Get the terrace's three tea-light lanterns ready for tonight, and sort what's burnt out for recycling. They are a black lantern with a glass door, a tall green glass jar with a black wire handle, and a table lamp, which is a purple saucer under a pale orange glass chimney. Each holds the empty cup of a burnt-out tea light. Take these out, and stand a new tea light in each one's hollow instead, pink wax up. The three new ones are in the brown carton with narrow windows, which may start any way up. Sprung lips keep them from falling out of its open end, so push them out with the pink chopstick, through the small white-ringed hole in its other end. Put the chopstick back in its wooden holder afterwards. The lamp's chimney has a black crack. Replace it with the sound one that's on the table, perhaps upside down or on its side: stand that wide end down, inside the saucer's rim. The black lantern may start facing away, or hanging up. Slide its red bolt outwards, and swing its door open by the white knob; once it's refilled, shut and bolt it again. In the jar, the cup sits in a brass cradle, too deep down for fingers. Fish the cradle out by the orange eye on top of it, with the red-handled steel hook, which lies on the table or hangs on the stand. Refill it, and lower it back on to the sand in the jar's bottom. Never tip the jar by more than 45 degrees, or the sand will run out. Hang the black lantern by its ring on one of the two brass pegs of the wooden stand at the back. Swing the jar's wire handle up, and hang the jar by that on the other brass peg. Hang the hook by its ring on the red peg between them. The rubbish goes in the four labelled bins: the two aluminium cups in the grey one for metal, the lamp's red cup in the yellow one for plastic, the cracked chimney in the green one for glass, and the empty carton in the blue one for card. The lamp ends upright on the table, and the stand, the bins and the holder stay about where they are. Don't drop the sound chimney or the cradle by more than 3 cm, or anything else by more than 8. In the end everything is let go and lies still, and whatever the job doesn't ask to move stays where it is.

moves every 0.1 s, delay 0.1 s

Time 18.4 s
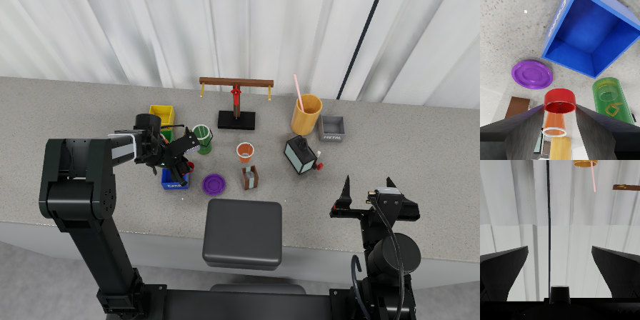C563 R569655321507507599400504507085 L460707353542588522448504586033

L472495530499479502500
L481497520499486501500
L483498522499487501500
L482498530500486502500
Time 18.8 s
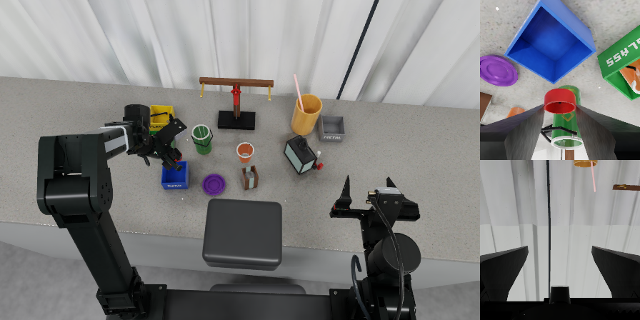C563 R569655321507507599400504507085 L451706362534590528431504572033

L482498529500486502500
L482498529500486501500
L482499532500486501500
L481500534500486501500
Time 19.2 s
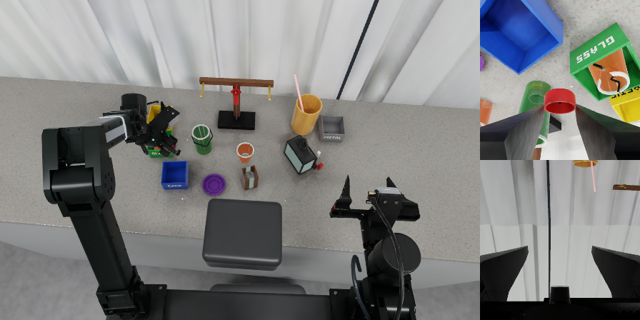C563 R569655321507507599400504507085 L445707373527591532419503559033

L482501534501486501500
L482502535501485501500
L482502537501485501500
L488501524500490501500
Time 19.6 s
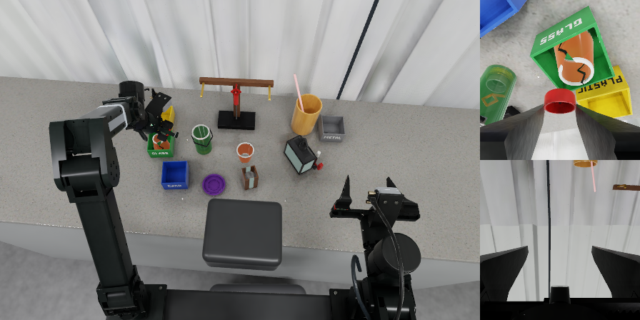C563 R569655321507507599400504507085 L439708386519591537410501544033

L488502523500491501500
L487503530501489501500
L484504536501487501500
L488502524501491500500
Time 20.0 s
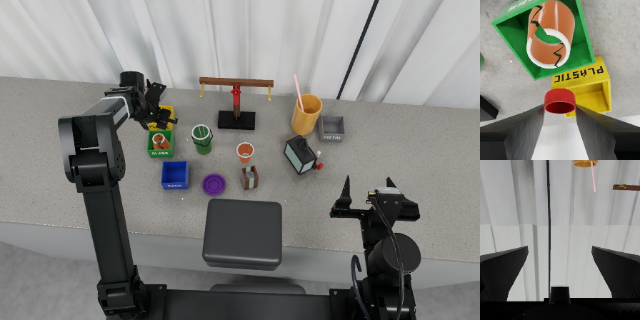C563 R569655321507507599400504507085 L435710397513591539405500532033

L489505519500492500500
L490507520501492500500
L490508520501492501500
L492506515501494501500
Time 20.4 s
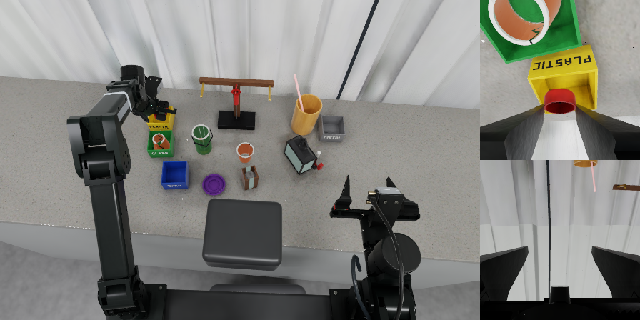C563 R569655321507507599400504507085 L431713404509591540402500522033

L494506509501497501500
L496507504
L497508503
L497506504
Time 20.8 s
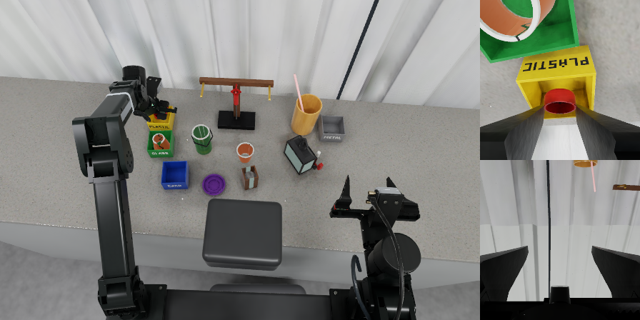C563 R569655321507507599400504507085 L430717406508591540402500519033

L497506504
L497507504
L497507504
L497504503
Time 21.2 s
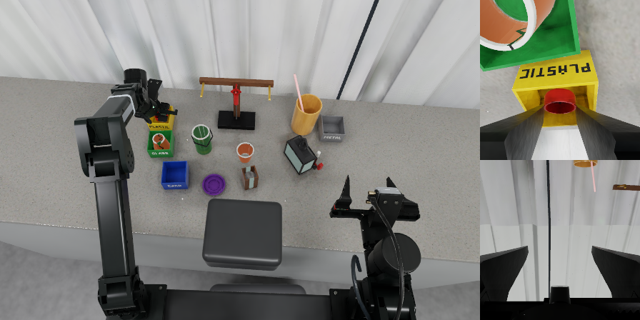C563 R569655321507507599400504507085 L430720407508591540402500519033

L497500504
L497498504
L497498504
L497498504
L497498504
L498498503
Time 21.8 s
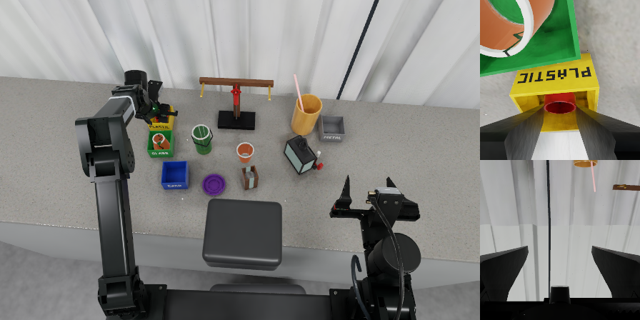C563 R569655321507507599400504507085 L430721407507591540402500518033

L499499502
hold
hold
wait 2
R493507504498494498500 L500501499500500500515
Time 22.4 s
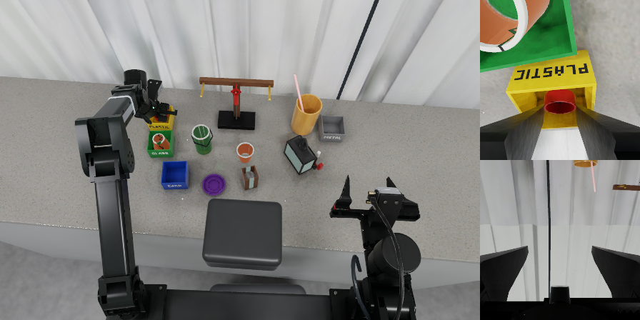C563 R569655321507507599400504507085 L429720407507591541402499518033

R486514508496487495500 L499501499500500500515
R479518511495481493500 L499501499500500500510
R476516512496479493500
R476515513497479493500
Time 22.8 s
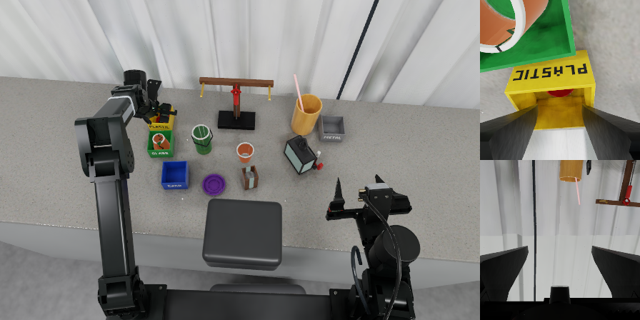C563 R564662324492516598401509491085 L429721408507591542402499518047

R477515512499479493500
R477514512500479492500 L500487495
R476513512500478492500 L499473492
R478511511499480493500 L501468484503501499500
